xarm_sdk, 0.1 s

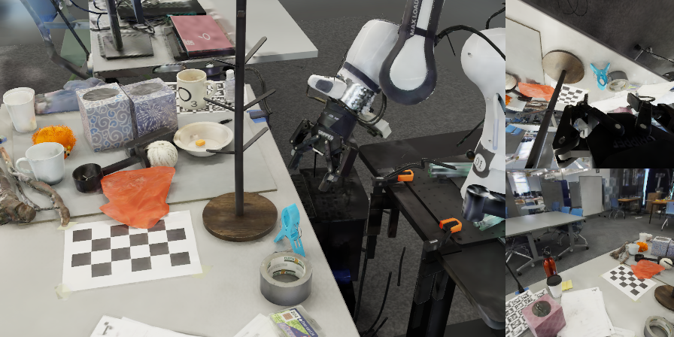R 432 -34 165, 51 19 -84, -39 92 -2, 87. Camera 810 973 898, -21 -81 -55, -97 26 0
arm.set_servo_cartesian([432.0, -33.7, 164.7, -178.3, 33.2, -156.2])
arm.set_gripper_position(850)

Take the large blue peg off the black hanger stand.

arm.set_servo_cartesian([432.1, -33.4, 164.8, -178.4, 33.2, -156.2])
